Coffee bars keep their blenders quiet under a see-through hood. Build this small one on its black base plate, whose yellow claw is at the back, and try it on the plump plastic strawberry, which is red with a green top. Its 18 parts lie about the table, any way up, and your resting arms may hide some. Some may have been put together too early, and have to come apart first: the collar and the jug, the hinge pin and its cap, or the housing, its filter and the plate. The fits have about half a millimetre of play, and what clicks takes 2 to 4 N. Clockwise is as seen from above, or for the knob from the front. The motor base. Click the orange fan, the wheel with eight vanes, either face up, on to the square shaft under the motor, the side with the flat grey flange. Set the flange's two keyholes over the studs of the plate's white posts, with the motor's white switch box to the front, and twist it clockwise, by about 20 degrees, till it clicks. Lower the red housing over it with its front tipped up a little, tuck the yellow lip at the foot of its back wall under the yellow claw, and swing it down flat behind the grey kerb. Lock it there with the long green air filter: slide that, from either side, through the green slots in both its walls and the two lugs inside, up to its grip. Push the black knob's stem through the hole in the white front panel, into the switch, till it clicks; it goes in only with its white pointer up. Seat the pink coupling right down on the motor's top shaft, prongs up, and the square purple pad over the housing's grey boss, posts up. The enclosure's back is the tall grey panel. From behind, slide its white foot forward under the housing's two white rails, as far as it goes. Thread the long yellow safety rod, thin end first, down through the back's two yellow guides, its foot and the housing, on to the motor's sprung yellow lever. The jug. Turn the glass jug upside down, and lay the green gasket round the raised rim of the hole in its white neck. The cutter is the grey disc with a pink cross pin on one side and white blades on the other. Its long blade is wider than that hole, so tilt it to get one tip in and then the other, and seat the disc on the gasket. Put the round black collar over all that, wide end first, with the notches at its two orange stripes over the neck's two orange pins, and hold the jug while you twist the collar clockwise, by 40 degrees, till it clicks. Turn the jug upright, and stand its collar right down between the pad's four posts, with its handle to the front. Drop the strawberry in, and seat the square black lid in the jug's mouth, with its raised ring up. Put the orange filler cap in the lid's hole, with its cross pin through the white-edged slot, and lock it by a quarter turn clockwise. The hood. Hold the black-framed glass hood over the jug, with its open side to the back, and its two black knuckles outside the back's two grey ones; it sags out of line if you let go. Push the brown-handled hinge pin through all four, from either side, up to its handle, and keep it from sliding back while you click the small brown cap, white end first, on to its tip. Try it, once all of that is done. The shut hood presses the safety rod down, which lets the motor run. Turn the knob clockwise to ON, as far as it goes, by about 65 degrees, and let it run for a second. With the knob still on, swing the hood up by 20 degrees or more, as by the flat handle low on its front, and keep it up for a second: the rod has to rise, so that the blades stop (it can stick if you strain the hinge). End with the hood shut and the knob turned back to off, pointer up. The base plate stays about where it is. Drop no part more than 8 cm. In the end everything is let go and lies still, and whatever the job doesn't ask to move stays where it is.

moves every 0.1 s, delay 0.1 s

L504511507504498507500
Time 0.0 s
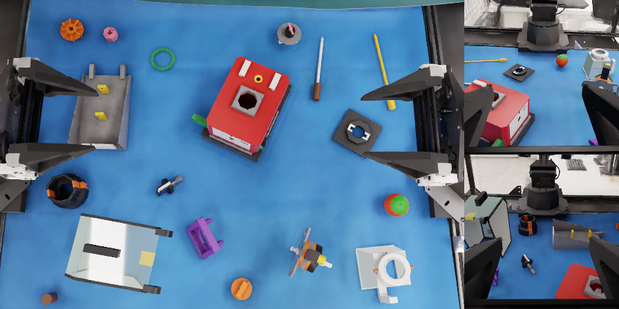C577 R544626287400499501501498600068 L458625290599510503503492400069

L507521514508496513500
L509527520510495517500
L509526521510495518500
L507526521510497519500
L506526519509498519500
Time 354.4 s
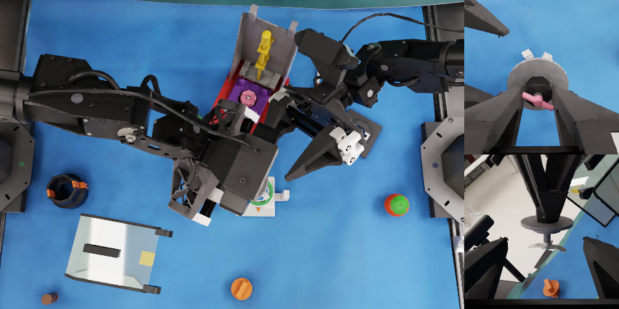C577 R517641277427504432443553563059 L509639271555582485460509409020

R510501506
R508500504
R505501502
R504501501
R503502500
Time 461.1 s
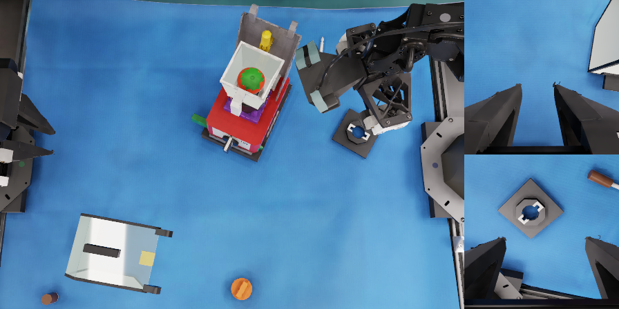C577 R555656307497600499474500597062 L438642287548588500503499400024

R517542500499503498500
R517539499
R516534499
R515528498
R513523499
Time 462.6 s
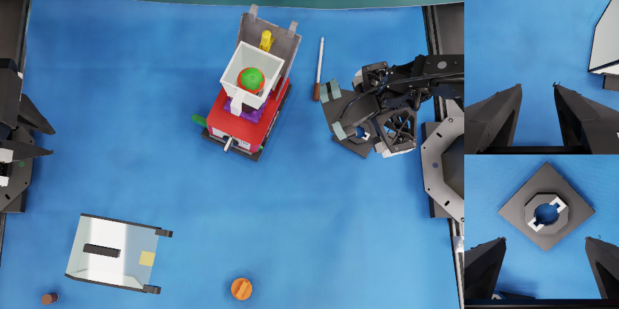C577 R567679304496600500476499597062 L438642287548588500503499400024

R504507501499502497500
R504507501499501497500
R504507501499501497500
R503507502499501497500
R503506501
R502503501
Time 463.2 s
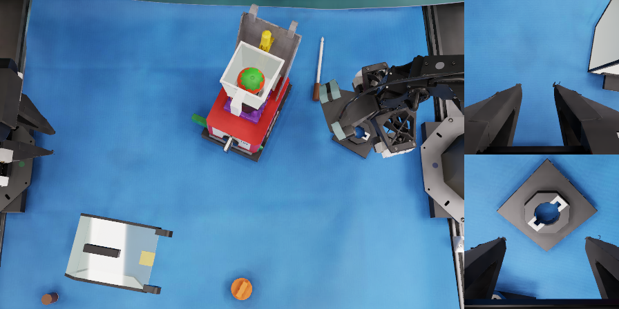C577 R567680304498600499477500597062 L438642287548588500503499400024

R501502500
hold
hold
hold
hold
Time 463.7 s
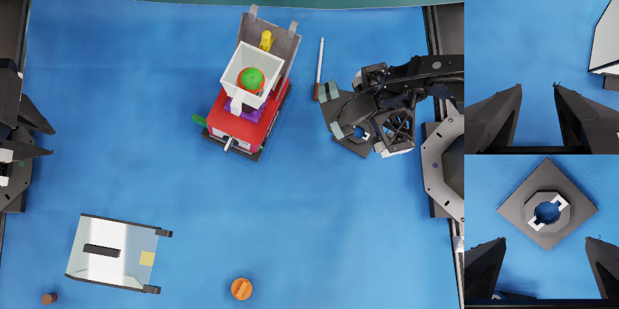C577 R568681304499600499478501597062 L438642287548588500503499400024

R500511500
R500519501
R500523501
R500514501
R500512500
R501512500
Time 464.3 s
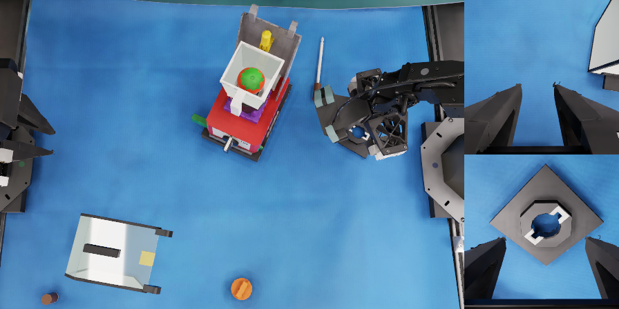C577 R568688305499600499478501598062 L438642287548588500503499400024

R501512500
R501511500
R501507500
R501506500
R501507500
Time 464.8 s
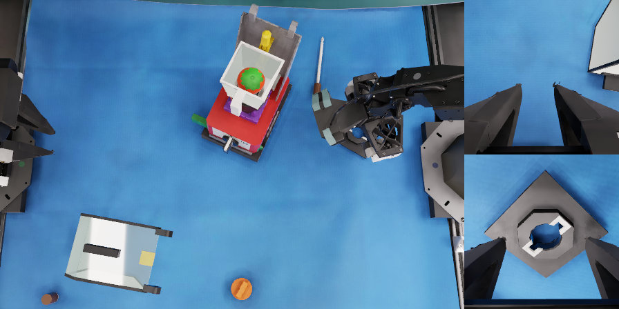C577 R568692305499600499478501598062 L438642287548588500503499400024

R501509500
R501508500
R501505500
R501502499
R502501499
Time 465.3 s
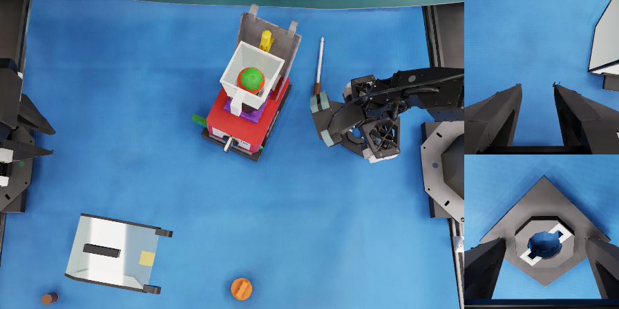C577 R567694305499600499478501598062 L438642287548588500503499400024

hold
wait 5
R500499500501500500460
R500499500501500500460
R500500499500500500460
R499499500500500500460
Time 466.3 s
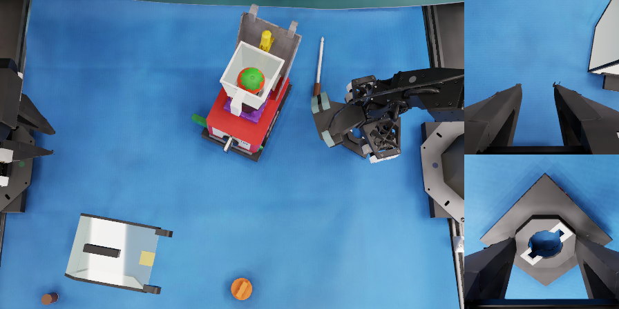C577 R568695305499600499478501597045 L438642287548588500503499400024

R500499500500500500460
R500500500500500500460
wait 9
R498483497500503500490
R497465495499506499490
R490452487497512499490
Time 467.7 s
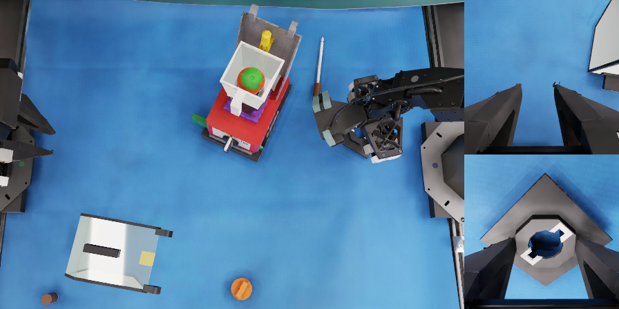C577 R569692304500600498480502598045 L438642287548588500503499400024

R486448482495517499490
R487445475494519499490
R490443472493520498490
R496439470493519497490
R500437469493518497490
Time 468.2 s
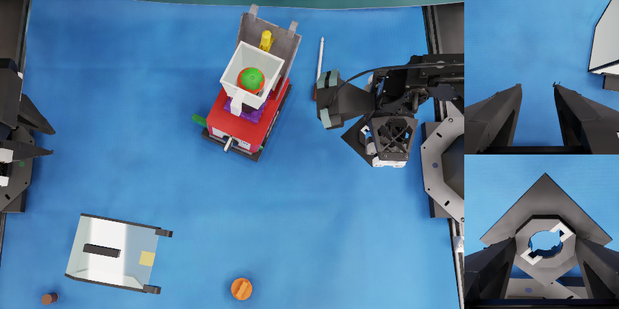C577 R566670295504599490510509599045 L438642287548588500503499400024

R506436469494517496490
R509436470494516495490
R496439481497517496490
R482443491499519497490
R468458503502517500490
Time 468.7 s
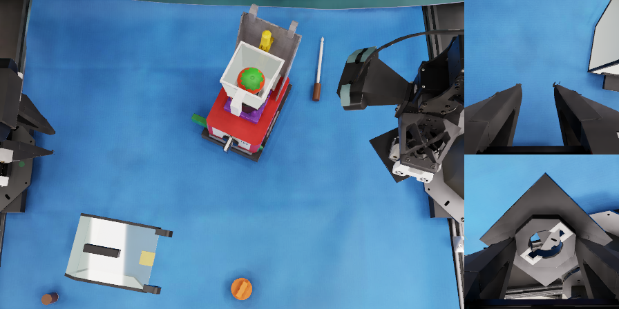C577 R568645284509598482540513591045 L438642287548588500503499400024

R462472510503514501490
R459481514504513501490
R469486512503510501490
R469488515503510502490
R464487517504512502490
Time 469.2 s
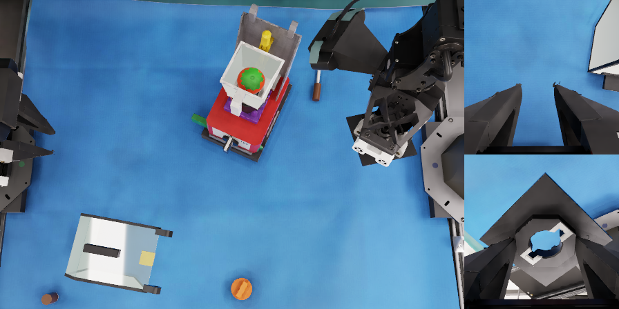C577 R555635287506599485558509581045 L438642287548588500503499400024

R460486520505514502490
R470489515503510502490
R470490517503510503490
R466490520504513503490
R461490523505515503490
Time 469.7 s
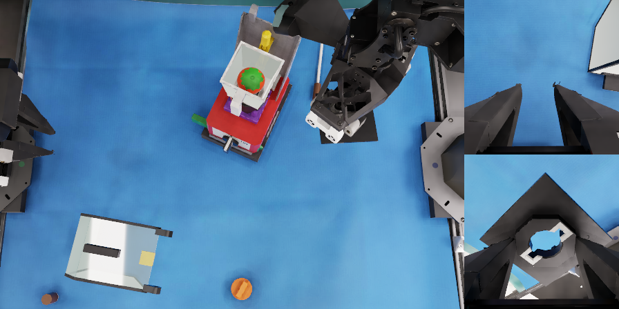C577 R541633293504599489571505571045 L438642287548588500503499400024

R473491517503510502490
R473492518503510502490
R468492521504513503490
R464493525505515504490
R466493525505515504490
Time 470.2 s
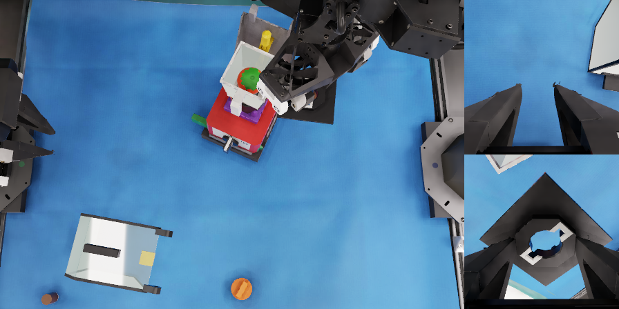C577 R528632300502600493582502557045 L438642287548588500503499400024

R470494523505513503490
R474494520504511503490
R479494517503509503490
R484493515503508504490
R487492513502507504490
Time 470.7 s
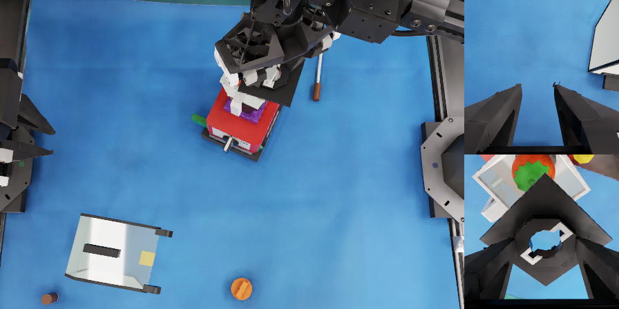C577 R516633307500600498591500542045 L438642287548588500503499400024

R489492512502506503490
R490492511502505503490
R491493511502504503490
R492493510502504503490
R492492510502505503490
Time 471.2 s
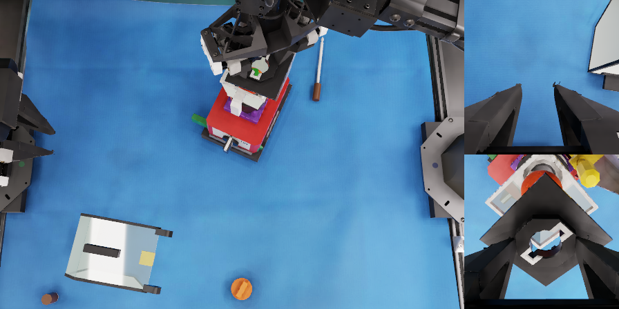C577 R512634310500600500593500536045 L438642287548588500503499400024

R493491509502504504490
R495491507502503503490
R497491506502502503490
R498491505502502503490
R498491505501501503490
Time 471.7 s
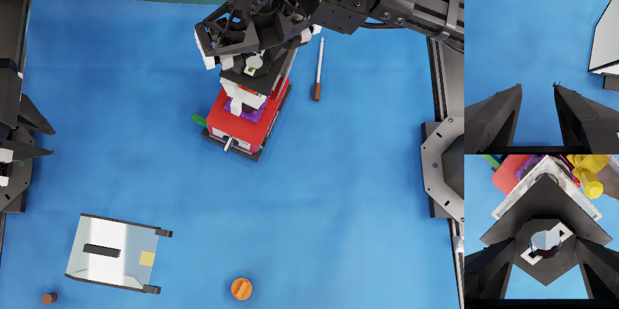C577 R511634312499600501594500533045 L438642287548588500503499400024

R498491504501501503490
R498490503501501503490
R499493503
R500494503
R500496502
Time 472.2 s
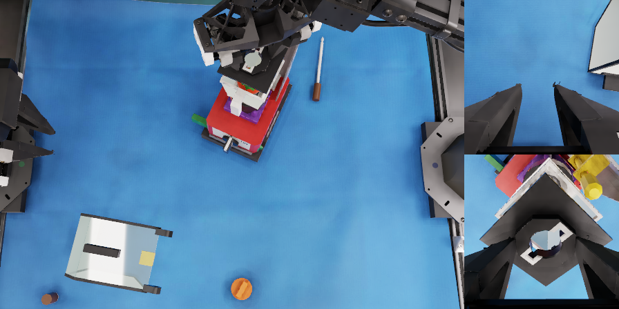C577 R510633313498600501594502533045 L438642287548588500503499400024

R500497501
R500498500
R500498500
R500498500
R501498500
R500498500
hold
R501504499
R501508499
R502510499
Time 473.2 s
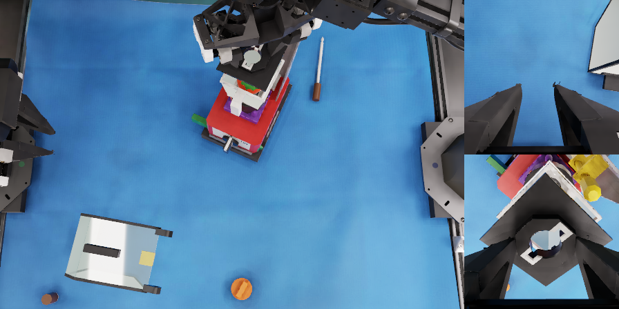C577 R510632313497600502595503532045 L438642287548588500503499400024

R502512499
R502512499
R502512499
R503512498500501499490
R503509498
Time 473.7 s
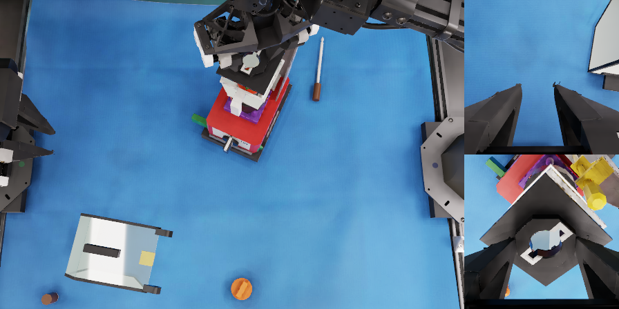C577 R510636313496600502595503532045 L438642287548588500503499400024

R502506498
R502504498
R502504498
R502504498
R502504498
R502502498
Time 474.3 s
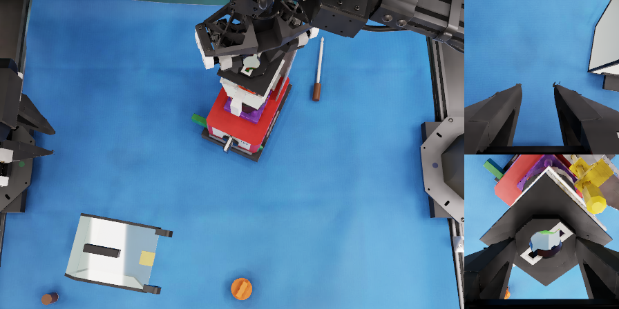C577 R510638313497600502595503531045 L438642287548588500503499400024

hold
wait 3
R500501499
R500503498
R500504498
R500505498
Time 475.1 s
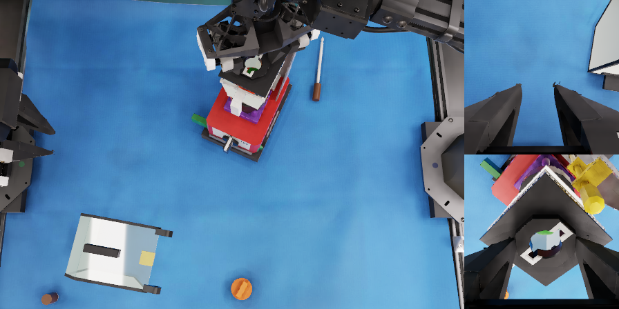C577 R510638313497600502595502531045 L438642287548588500503499400024

R500504498
R500502498
hold
hold
hold
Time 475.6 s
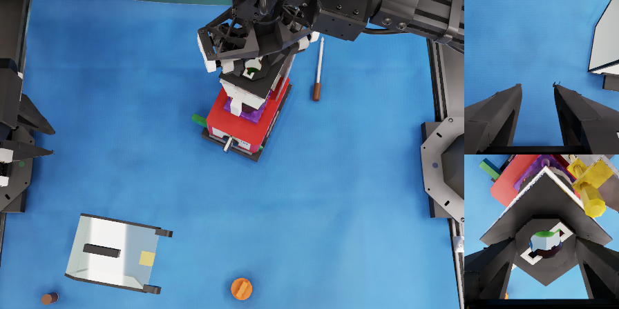C577 R511640313497600502595502531045 L438642287548588500503499400024

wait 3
R500502500
R500502500
R499503501
R500503500
R500504500
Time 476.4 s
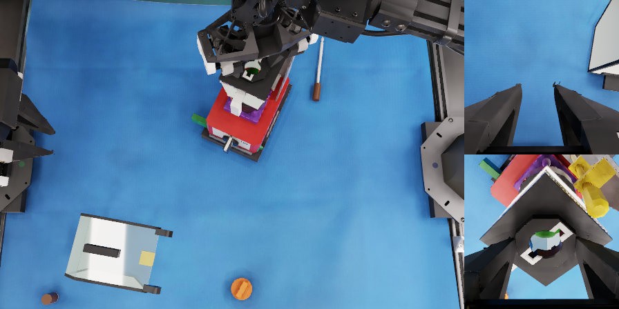C577 R510640313497600502595502531045 L438642287548588500503499400024

R500505500
R500504501
R500504500
R500503500
R500502500
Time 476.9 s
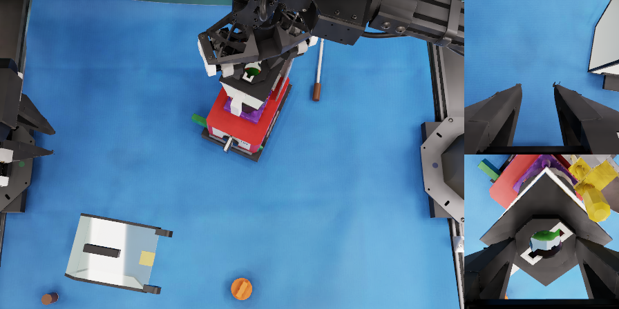C577 R511642313497600502595502531045 L438642287548588500503499400024

R499503501
R500503500
R500502500
R500503500
R500500500
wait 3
R500500500500500500514
R500500500500500500512
R500500500500500500510
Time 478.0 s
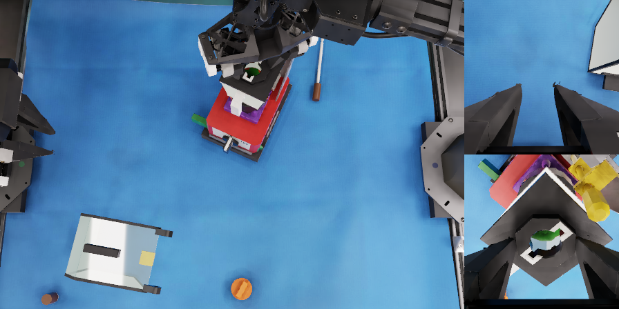C577 R511642313497600502595502531051 L438642287548588500503499400024

hold
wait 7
R500480500
R500460500
R494466486500505500500
R487485473499509500500
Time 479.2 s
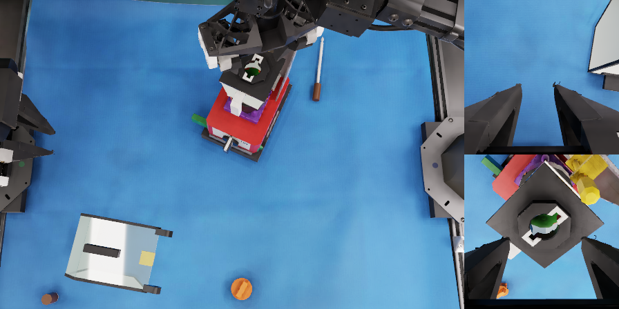C577 R511634312497600502595502530056 L438642287548588500503499400024

R486498471499508500500
R487506468499507500500
R487512468499509500500
R487516465499510500500
R490514473499507499500
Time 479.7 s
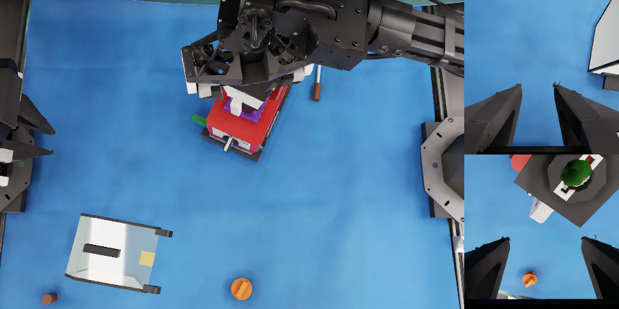C577 R505634299497600502599503515056 L438642287548588500503499400024

R493516472499507498500
R494518470499510498500
R493521464499511498500
R495517470499506499500
R497517470499506499470
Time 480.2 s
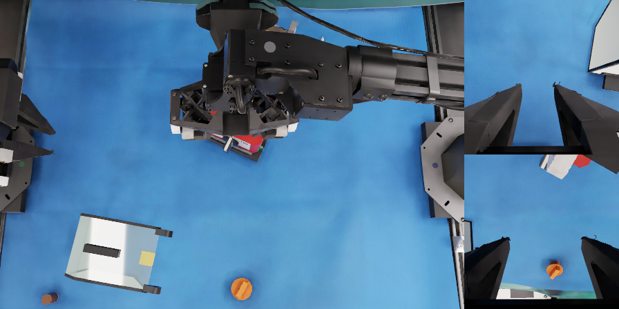C577 R502639286497600502600503501056 L438642287548588500503499400024

R498518470499509498470
R498521465499511498483
R499516471500507498500
R501516470500506498500
R502518469500509498500
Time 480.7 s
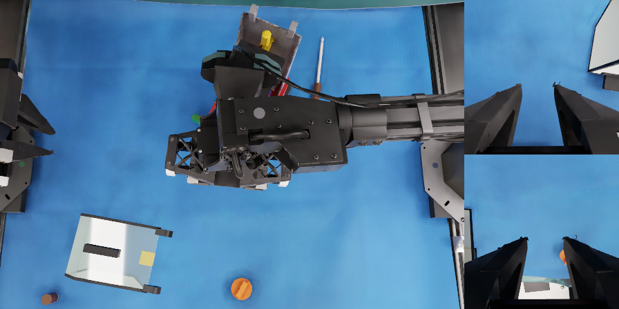C577 R500645272498600501599502488027 L438642287548588500503499400024

R502521465500510498500
R502517473500507498500
R504517472500507498500
R505518470500509498500
R507521465500510498500
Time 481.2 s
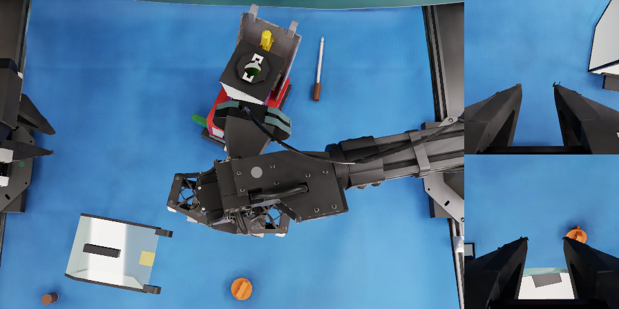C577 R501651260499600501597502475027 L438642287548588500503499400024

R506516472500506498500
R508518472500506498500
R508520471500509498500
R509523467500510498500
R509518473500506498500
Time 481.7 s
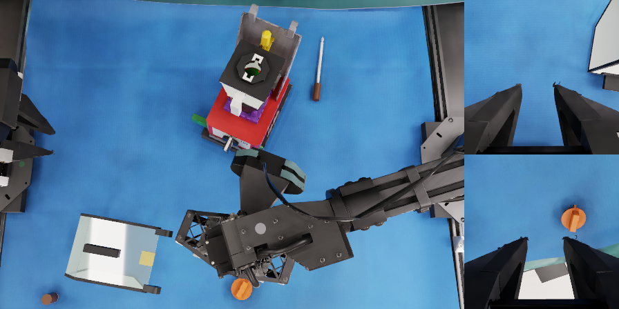C577 R502658247499600501592501461027 L438642287548588500503499400024

R508522476500504498500
R506527479500505498500
R506529479500505498500
R506522484500503498500
R505520488
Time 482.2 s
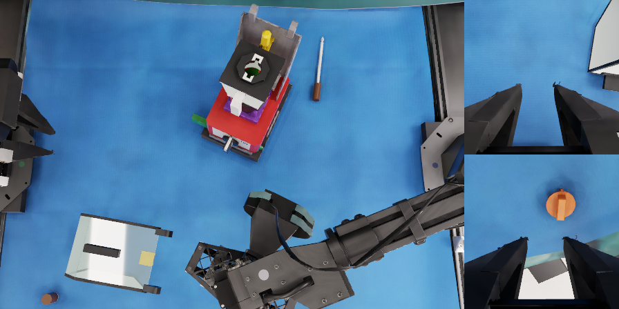C577 R505667236500600500589501454027 L438642287548588500503499400024

R503519492
R503519494
R504518494
R504514495
R503512496
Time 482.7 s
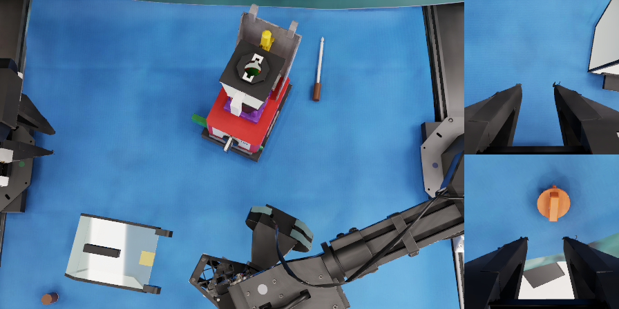C577 R505673232500600500589500454027 L438642287548588500503499400024

R503512496
R503512496
R503512496
R503511497
R503509498
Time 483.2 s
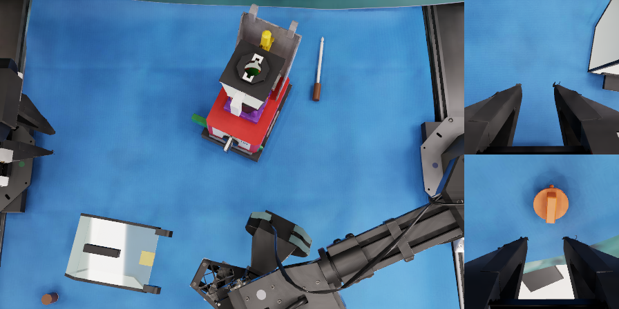C577 R505676231500600500589500454027 L438642287548588500503499400024

R503506499
R503504500
R503504500
R503504500
R503504500
R502503499
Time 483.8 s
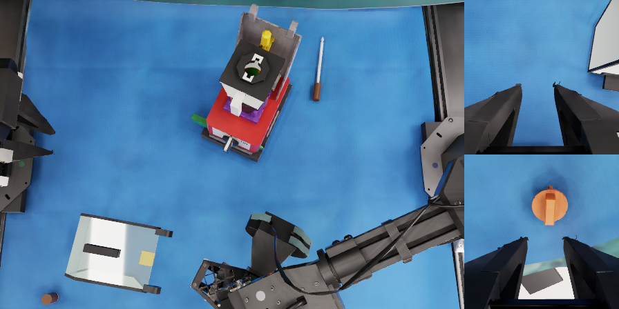C577 R505677231500600500589500454027 L438642287548588500503499400024

R502502500
hold
hold
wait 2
R500511500
R500520500
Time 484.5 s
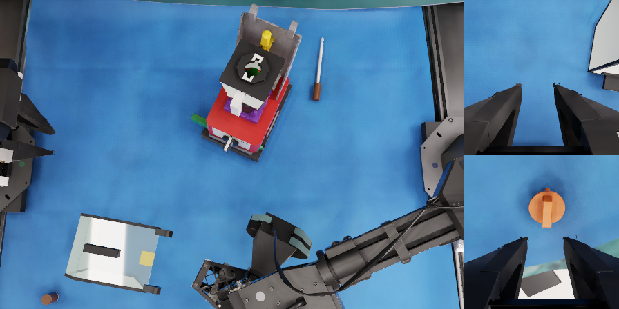C577 R506678231501600501589499454027 L438642287548588500503499400024

R500524499
R500515499
R501512499
R500511499500501500500
R500512499
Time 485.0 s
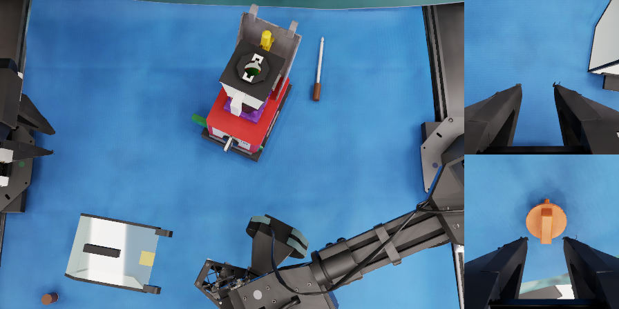C577 R506686231501600501588499453027 L438642287548588500503499400024

R500511499
R500508499
R500507500
R500507500
R500509500
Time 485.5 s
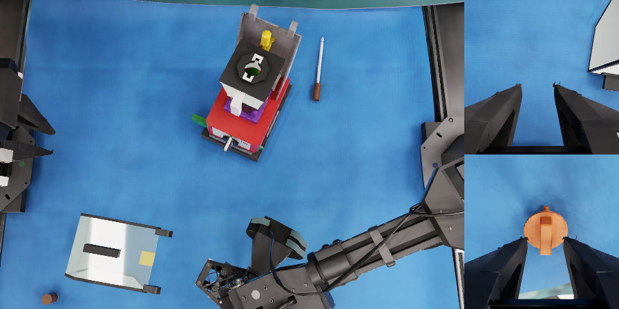C577 R506689230502600501588499453027 L438642287548588500503499400024

R499508500
R499505500
R500503500
hold
hold
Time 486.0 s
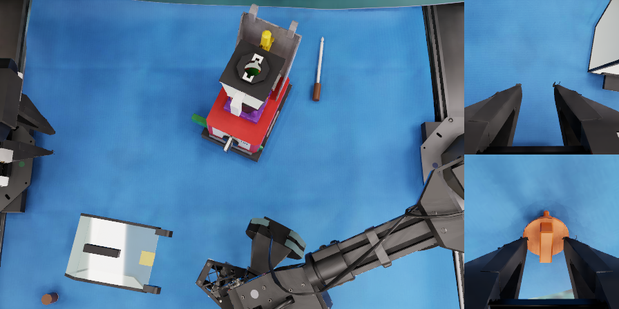C577 R506692230502600501588499453027 L438642287548588500503499400024

hold
hold
R499500500500500500472
R500500500500500500472
R499500500500500500486
R500500500500500500491
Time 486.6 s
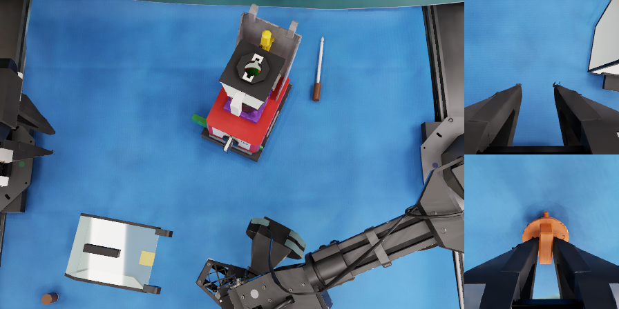C577 R506692230502600501588499453009 L438642287548588500503499400024

R499499500500500501491
R499499500500500500491
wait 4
R499483502500497501491
R498467505500495501491
R496453512499488502491
R492442517498482504491
R491441524498480504491
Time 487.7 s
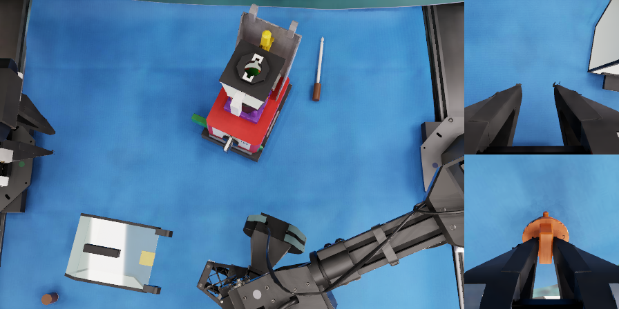C577 R508685232504600502593497463009 L438642287548588500503499400024

R492444527498481504491
R495446528498481504491
R497446527498480504491
R499446527498480504491
R501447527498480504491
